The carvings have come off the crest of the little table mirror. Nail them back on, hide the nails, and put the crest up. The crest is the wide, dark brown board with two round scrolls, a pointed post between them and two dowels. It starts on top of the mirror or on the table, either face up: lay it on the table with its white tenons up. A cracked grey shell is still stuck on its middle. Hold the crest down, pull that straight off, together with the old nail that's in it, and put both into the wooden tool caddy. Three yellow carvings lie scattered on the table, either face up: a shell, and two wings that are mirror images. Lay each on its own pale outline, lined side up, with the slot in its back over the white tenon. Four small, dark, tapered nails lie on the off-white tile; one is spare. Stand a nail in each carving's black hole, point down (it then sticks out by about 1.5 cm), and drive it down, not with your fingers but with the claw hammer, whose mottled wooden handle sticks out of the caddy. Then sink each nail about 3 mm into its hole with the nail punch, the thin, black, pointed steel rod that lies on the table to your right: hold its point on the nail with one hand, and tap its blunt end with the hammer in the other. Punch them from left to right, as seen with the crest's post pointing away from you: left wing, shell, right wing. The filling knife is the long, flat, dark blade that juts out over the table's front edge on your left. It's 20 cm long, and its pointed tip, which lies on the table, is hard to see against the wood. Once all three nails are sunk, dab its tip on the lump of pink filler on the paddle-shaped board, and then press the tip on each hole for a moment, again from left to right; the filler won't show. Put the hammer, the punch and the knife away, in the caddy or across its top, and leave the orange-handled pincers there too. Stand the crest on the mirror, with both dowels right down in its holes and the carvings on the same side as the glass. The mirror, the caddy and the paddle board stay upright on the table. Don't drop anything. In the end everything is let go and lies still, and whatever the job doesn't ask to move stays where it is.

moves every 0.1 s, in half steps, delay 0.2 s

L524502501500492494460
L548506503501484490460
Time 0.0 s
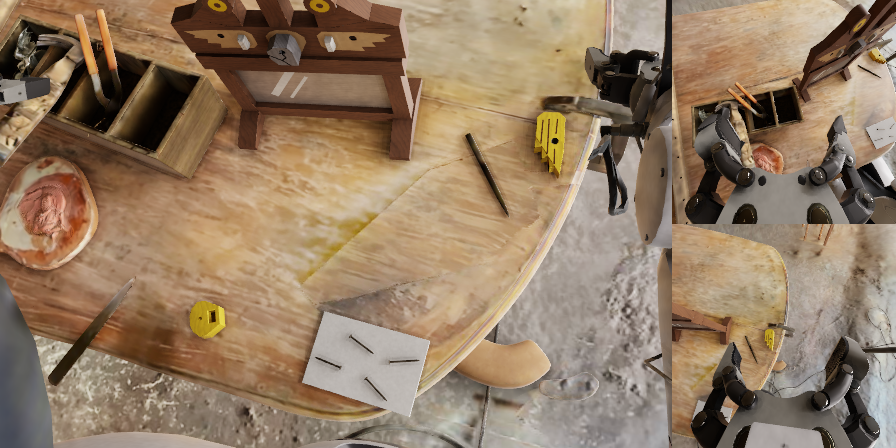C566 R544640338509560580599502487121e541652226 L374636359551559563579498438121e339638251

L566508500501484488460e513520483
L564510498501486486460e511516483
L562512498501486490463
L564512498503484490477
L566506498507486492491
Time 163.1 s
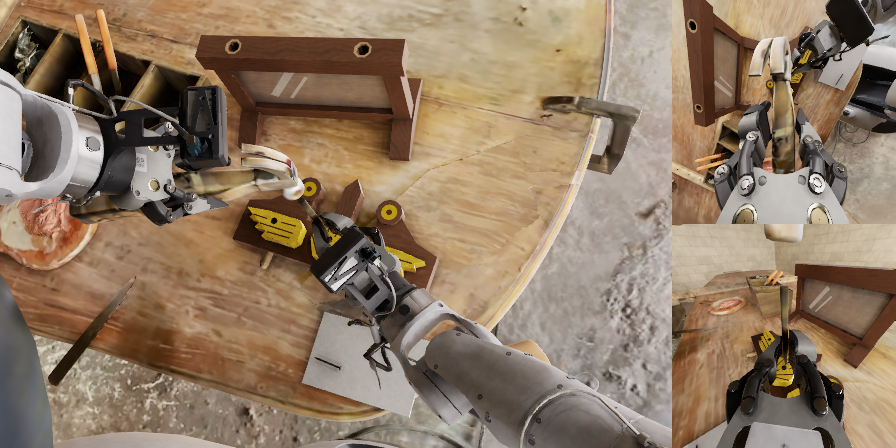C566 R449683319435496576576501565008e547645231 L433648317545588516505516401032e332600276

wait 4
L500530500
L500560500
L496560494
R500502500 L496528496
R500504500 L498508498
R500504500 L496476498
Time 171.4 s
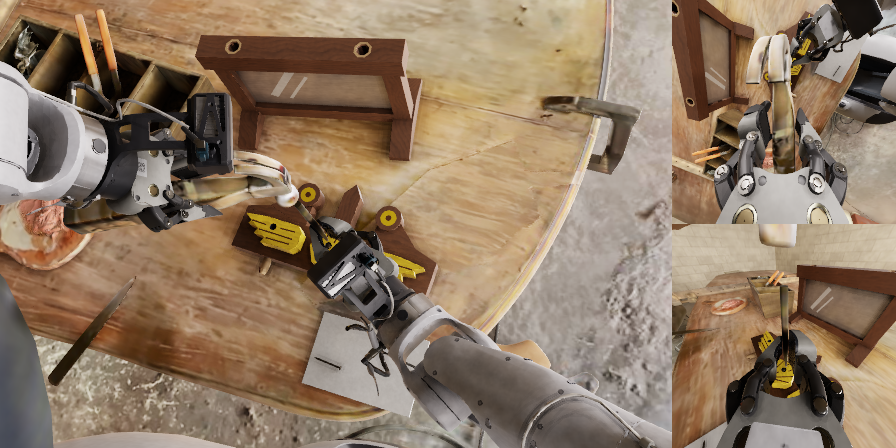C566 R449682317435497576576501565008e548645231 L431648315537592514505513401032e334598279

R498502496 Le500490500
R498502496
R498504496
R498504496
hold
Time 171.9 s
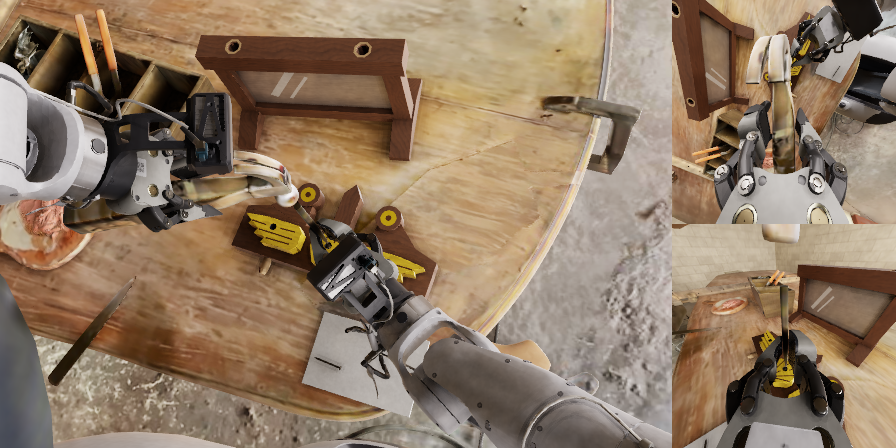C566 R449682317435497576576501566008e548645231 L431648315538592514505513401032e334597279

hold
R498504498
R498506496
R498504496
R500504498
R500504500
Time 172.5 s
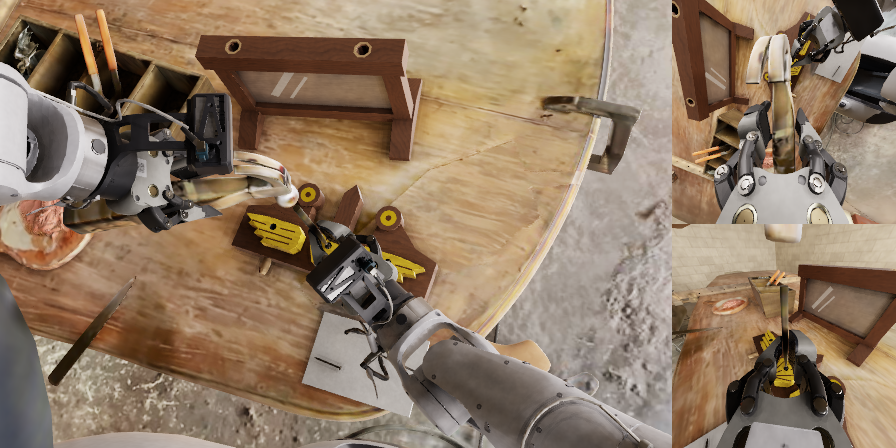C566 R449682316434496575575501566008e548645230 L431648315537592514505513401032e334598279

R500504500
R500504500
R500504500
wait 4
L502530498
L504560498
L502562492
R500504500 L502530494
R500504500 L500508498
L498476498
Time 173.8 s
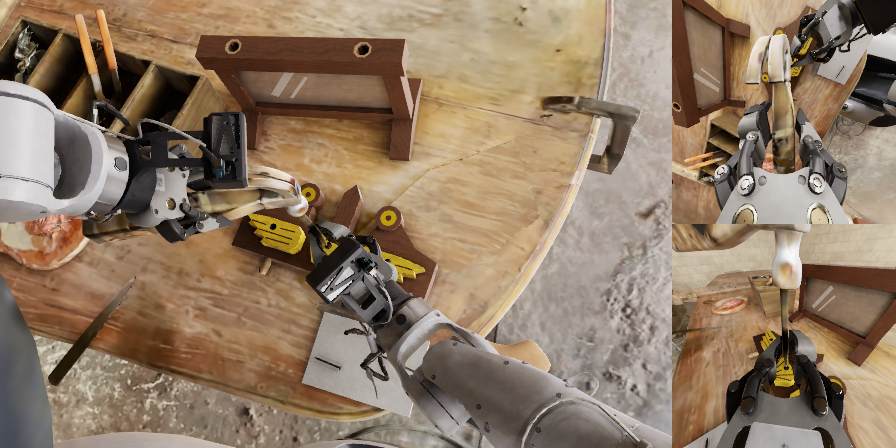C566 R448683316434497575575501566008e547645230 L432656314538591515505514401032e334599279

L500444498
L502444506
L502502506
L500554502
L498562494
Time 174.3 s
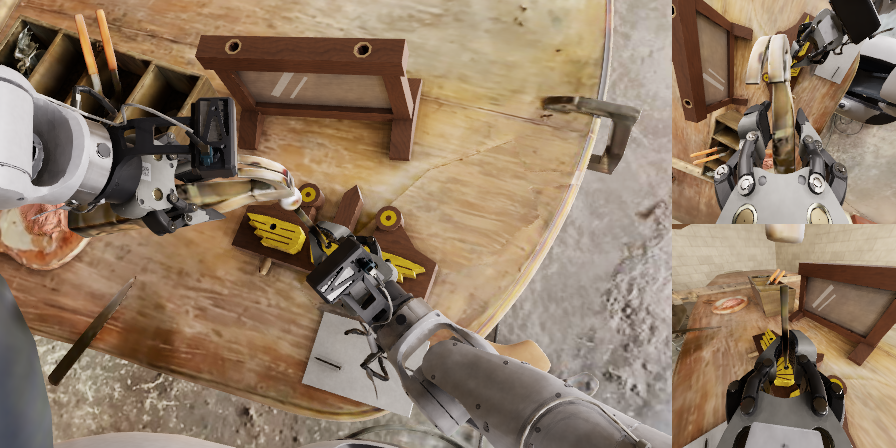C566 R448683316434497575575501566008e547646230 L432650315538591515505515401032e334598279

R500502500 L498534496
R500504500 L500510498
L498476500
L498444500
L502438506
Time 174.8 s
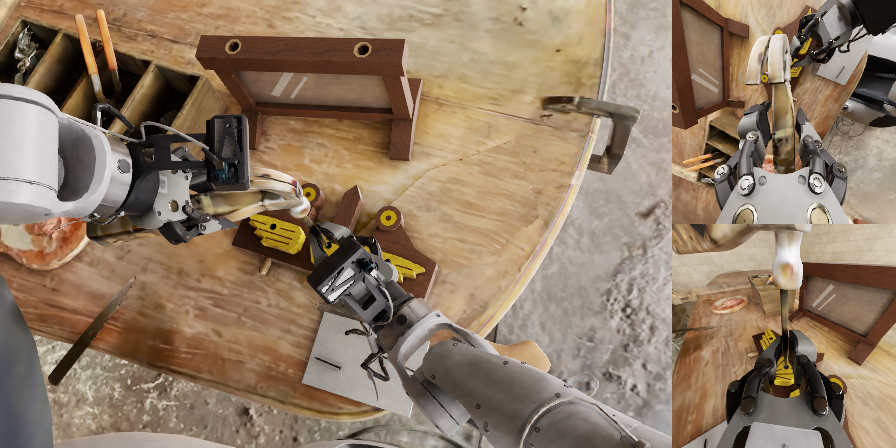C566 R448684316434497575575501566008e547646230 L431656313537592513505512401032e334600279

L502496506
L500550502
L498568494
R500502500 L498540494
R500504498 L500514498
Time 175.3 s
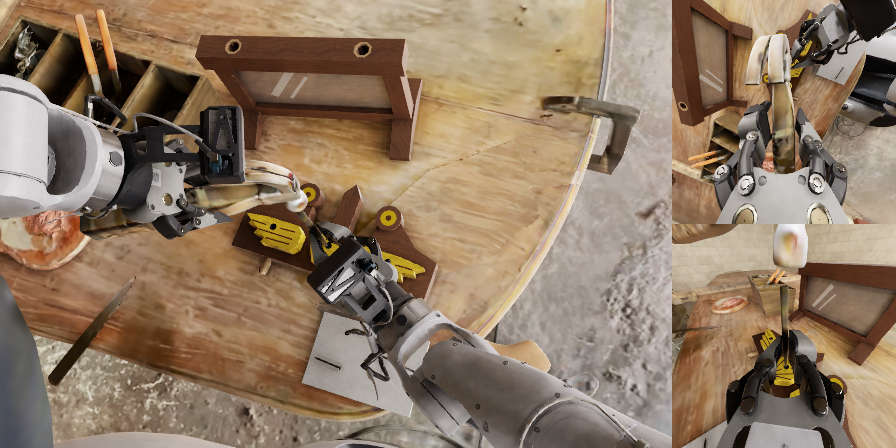C566 R448684316434497575575501566008e547646230 L432656314538591515505514401032e334599279

L500476498
L498444498
L502432506
L502490508
L500548504
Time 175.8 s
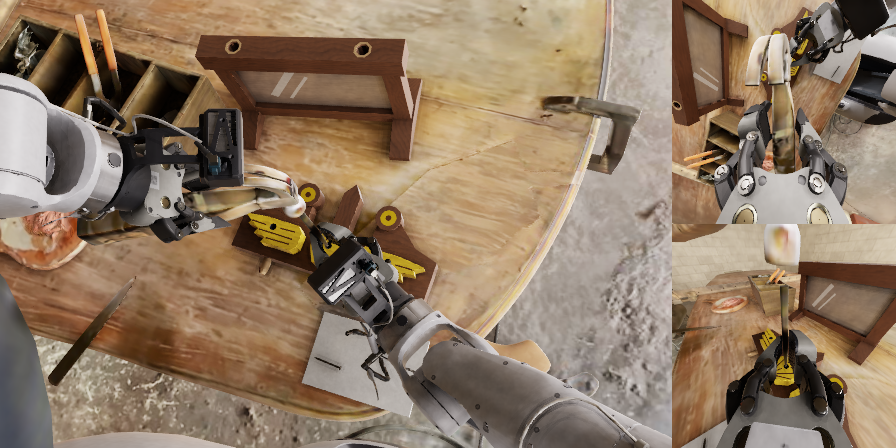C566 R449684316435496575576501566008e547646230 L432650314537592514505513401032e334599279

L498570496
L498542494
L500514496
L500484498
L500468498
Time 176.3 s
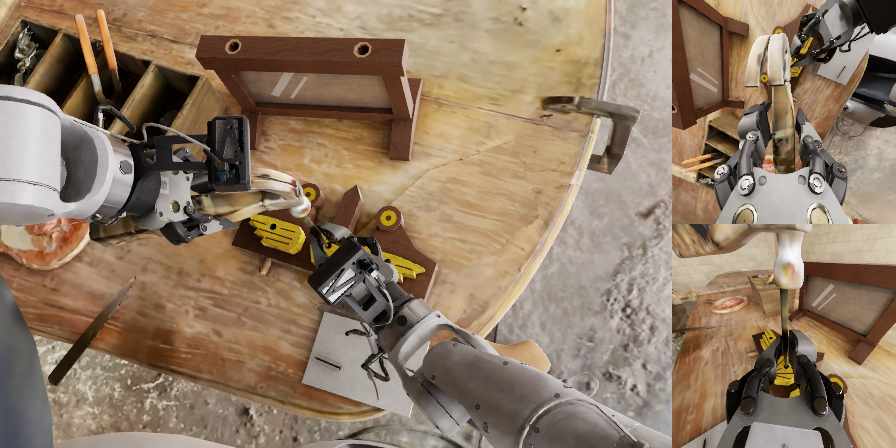C566 R449684316435496575576501566008e547646230 L432658314538591515505514401032e334600279

L502462502
L502468504
L500474502
L500478502
L500482502
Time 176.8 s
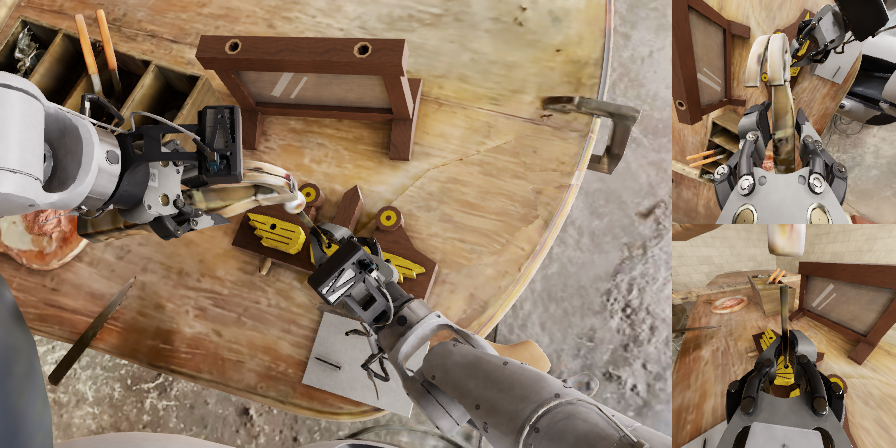C566 R449684316435496575576501566008e547646230 L432651314537592514505513401032e334598279

L500484502
L500484502
L500482502e500482502
L500486502e500482502
L498492504
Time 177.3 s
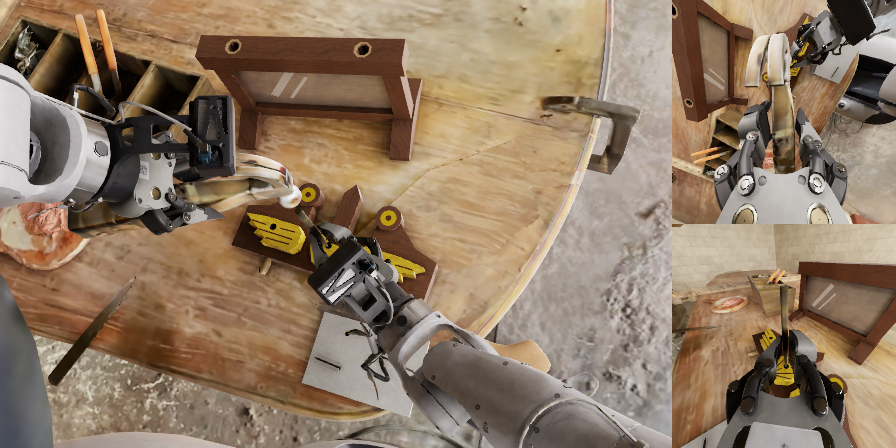C566 R449684316435496575576501566008e547646230 L432648314537592514505513401032e335597280

hold
hold
hold
R500490500 L500498500
R500476500 L500494500
R502470502 L500494502
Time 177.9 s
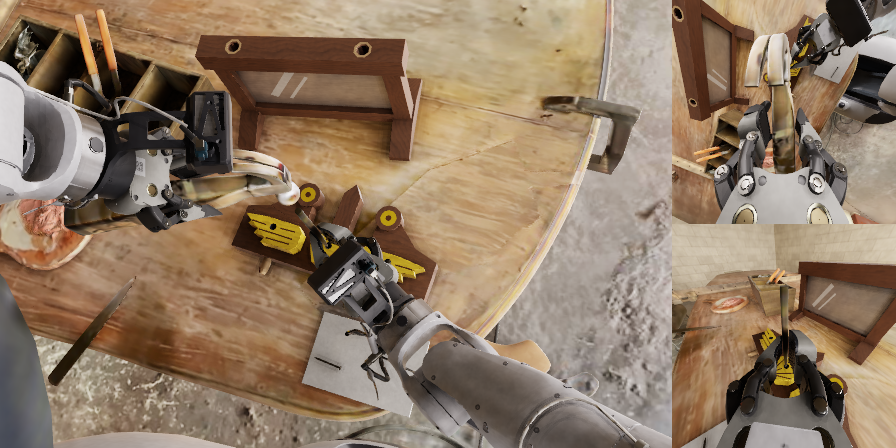C566 R448684316434497575575501566008e547645230 L432646314538592514505513401032e335595280

R502464506 L500496502
R522470501 L522498495
R544478495 L541498485500502502490
R558484492 L553500481
R556484491 L553500481498502502490e545494543
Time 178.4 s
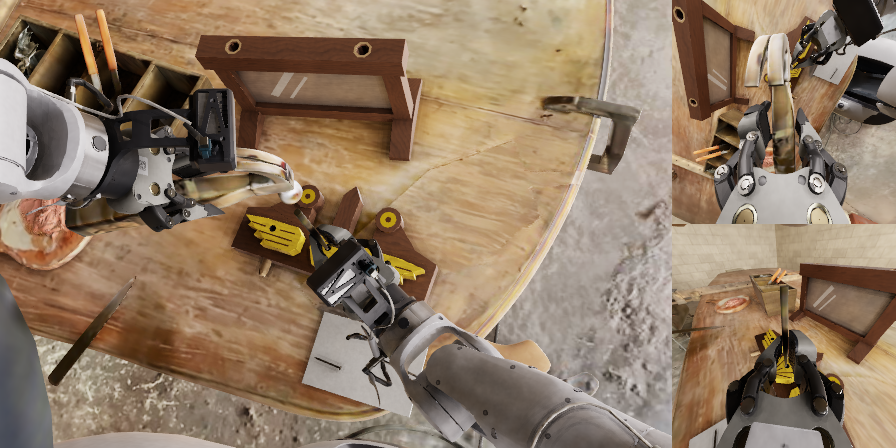C566 R450681314434498575575502566008e550644229 L434645313537592514505513401032e336595282

R552484491504500504493 L547500483e543488539
R544484493 L539498488500502504490
R536486498 L533500490
R520484501 L520500495
R516484503e507498486 L516500495e513482511
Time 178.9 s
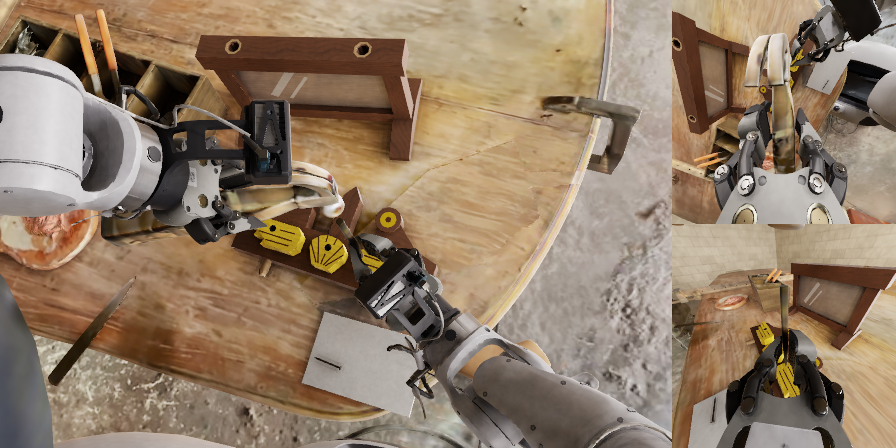C566 R463681310434498575575502566008e558640223 L446646309535593513504512401032e346595291

R514484501e505500486 L516500495e515476511
R518488503 L518498495
R514488503 L514500495
R514486505 L514500495500500502490
R514486505 L514500495e517482511
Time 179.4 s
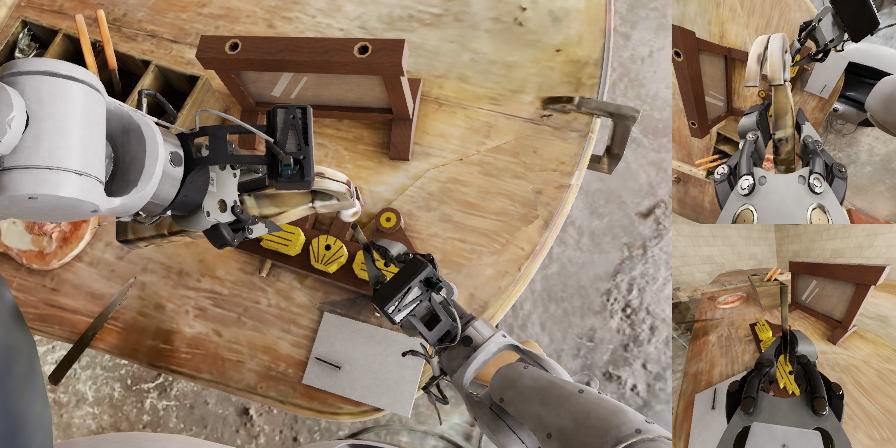C566 R466682309434498575575502566008e559639220 L450646308535593513504512401032e350592294

R514488505 L514498497e515478509
R510486505 L508498500
R506486508 L504500500
R502484508
R502484508
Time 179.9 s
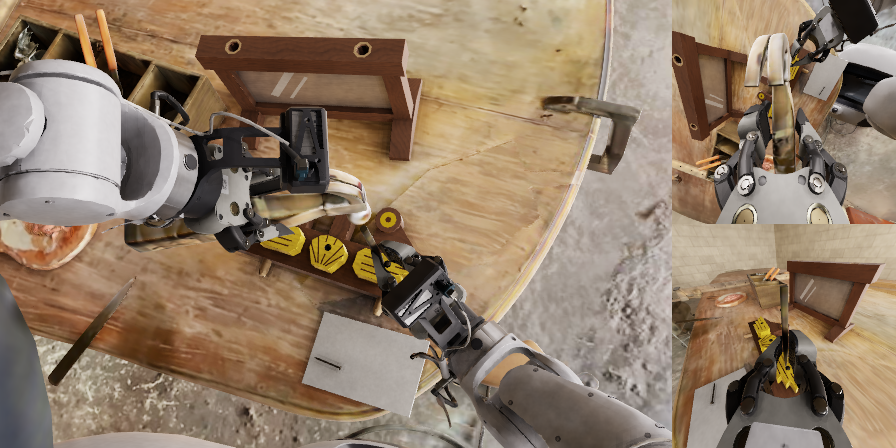C566 R468683308434498575575502566008e560638219 L452646307534593513504512401032e352590295

R502484508
R502484508
R500486508
R500490504
R500494502
hold
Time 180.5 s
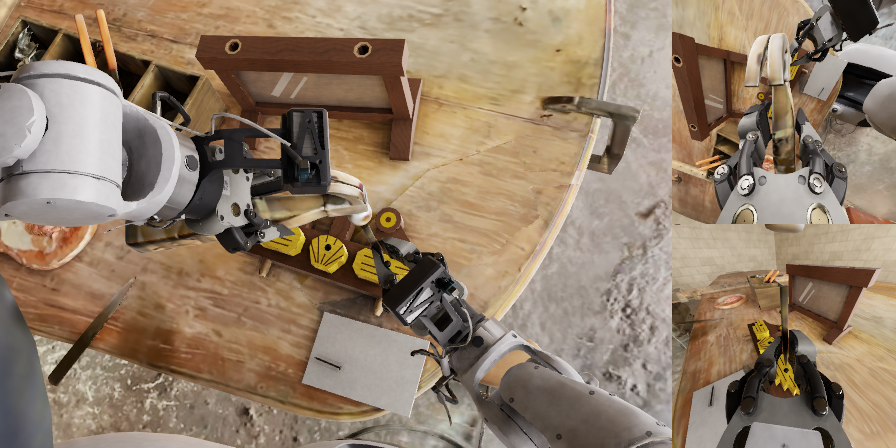C566 R468681309434497575575502566008e560638219 L452646307534593513504512401032e352590295

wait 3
R502502498 L500504500
R502506498 L502510500
R502510496 L502516498
R502512494 L500516496
R500510494 L498510496e498488498
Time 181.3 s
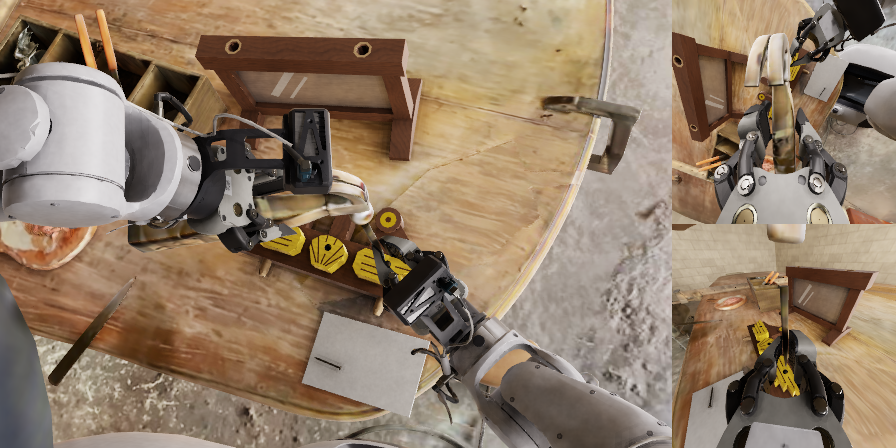C566 R469681309434496575575501566008e560638219 L452647307534593514504513401032e352590295

R498512496 L500504498e498482498
R498510498
R498506498
R498504498
R498504498
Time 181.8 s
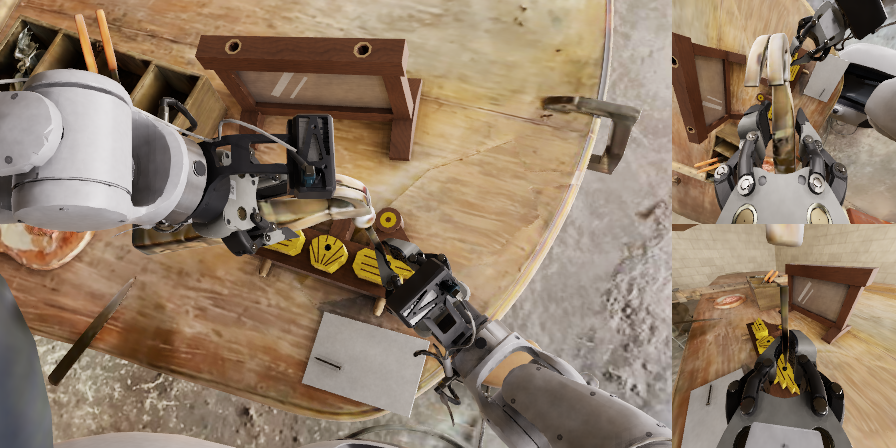C566 R469682309434496575575501566008e560639219 L452648307534593513504513401032e353588295

R498504498
R498504498
R498504498
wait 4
L500530500
L500560500
L496560494
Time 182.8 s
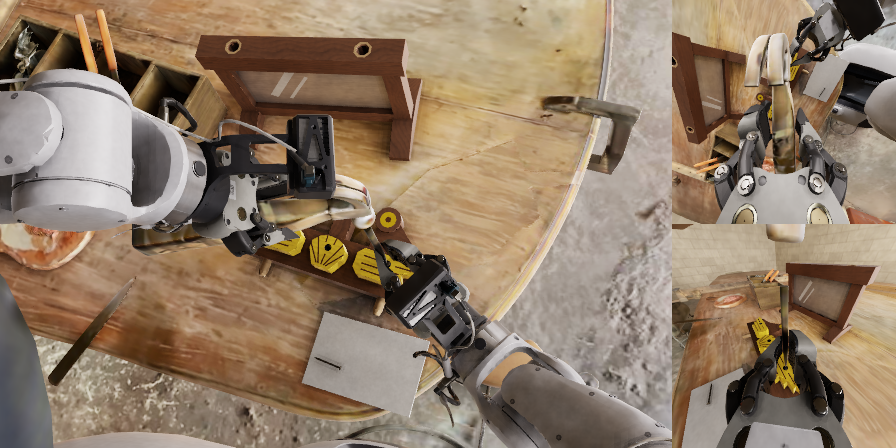C566 R469683309434496575575502566008e560639219 L453649307535593514504513401032e353589295

L498530494
R500502500 L500508496
L500476496
L500446496
L504444502
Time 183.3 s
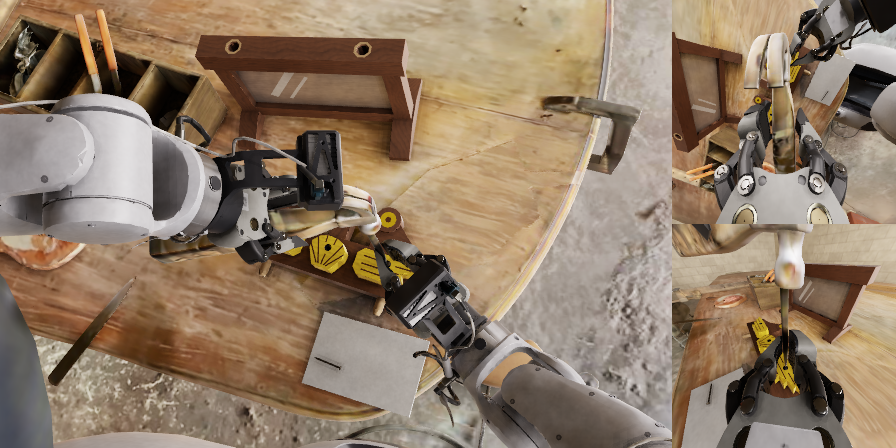C566 R469683309434496575575502566008e560639219 L452656306533593512505512401032e353591295

L504502502
L500554500
L496562494
R500504500 L498532494
R500506500 L500510496
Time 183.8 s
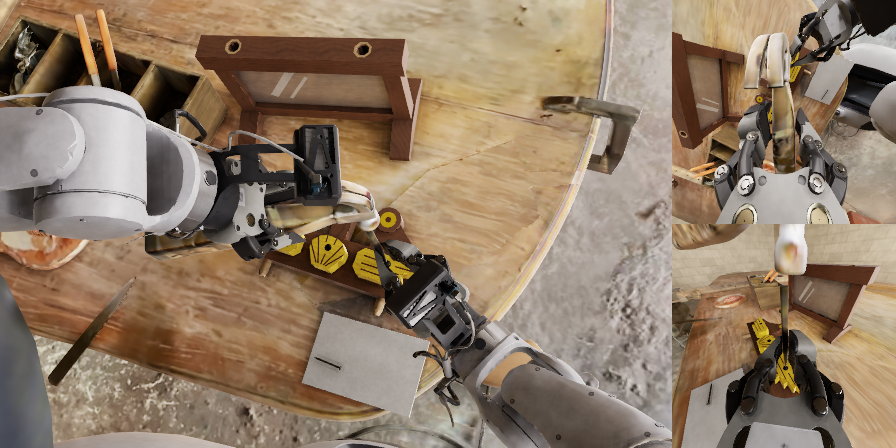C566 R469683309434496575575502566008e560639219 L452655307534593514504513401032e353590295

R500504498 L500476496
L500446496
L504438502
L504498502
L500552500
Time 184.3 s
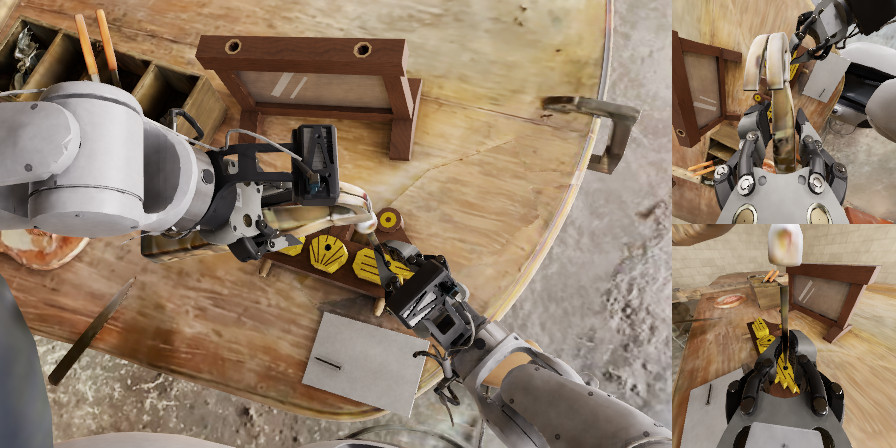C566 R469683309434496575575502566008e559639219 L452651307534593513504512401032e353590295

L496568494
R500504500 L498538494
R500506500 L502512496
L500476496
L500444496
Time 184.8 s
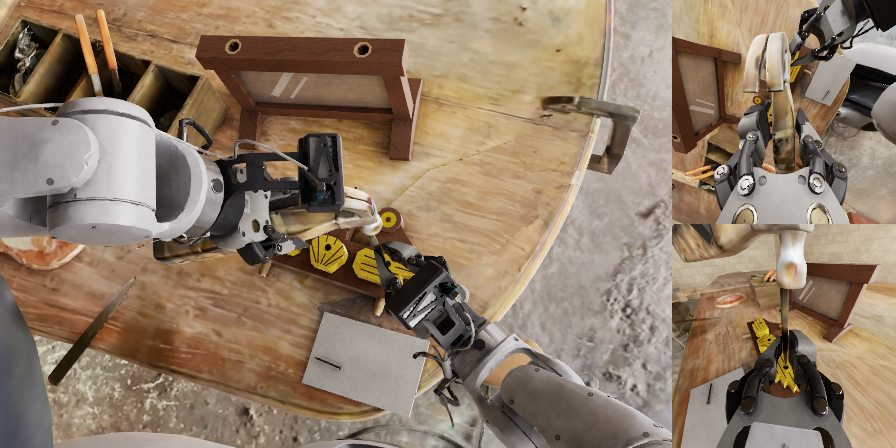C566 R469683308434496575575502566008e559639219 L452658307534593514504513401032e353591295

L504432502
L504492504
L500548500
L496570494
L498540494
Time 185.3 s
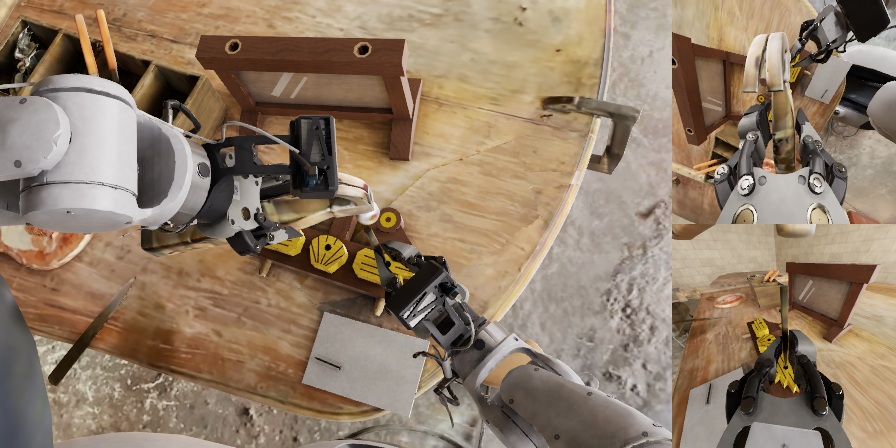C566 R469683309434496575575502566008e559639219 L452654308534593514504513401032e353589295

L500512496
L502484496
L502468496
L504460500
L502466500
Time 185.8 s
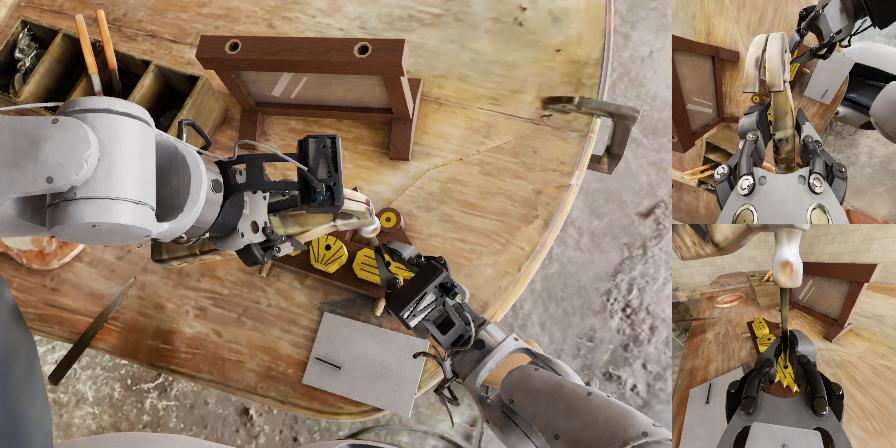C566 R469684308434496575575502566008e559639219 L452656307534593513505512401032e353591295

L502474500
L502478500
L500480500
L500482500
L500484500
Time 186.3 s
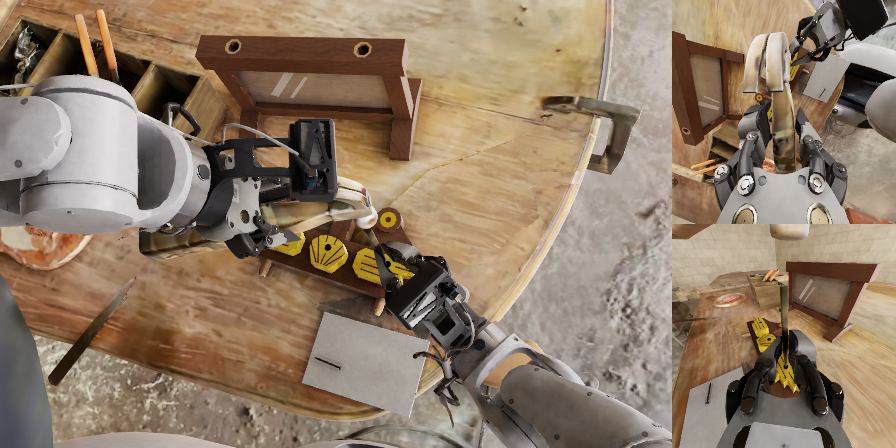C566 R469684308434496575575502566008e559639219 L452650307534593513504512401032e353588295

L502484500
L502486500e500480498
L500492500e500482498
hold
hold
